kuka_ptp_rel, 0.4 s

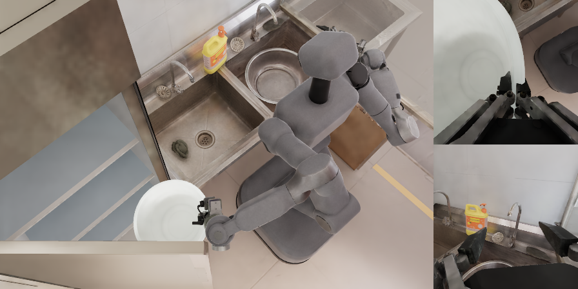R joints -119 79 94 137 47 -1 -46, 304 -338 287, 94 35 -1, 34 -91 23, 87. L joints 12 76 64 -103 -61 -27 69, -31 575 238, 45 -12 -88, -51 -85 -14, 6. Camera -335 768 1673, 32 -26 -91, -63 -77 0

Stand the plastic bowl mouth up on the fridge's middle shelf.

R: GRIP(88.2)
L: PTP_REL {A1 0.56, A2 -5.11, A3 -3.47, A4 4.81, A5 -2.35, A6 1.55, A7 -1.79}
L: GRIP(0.0)
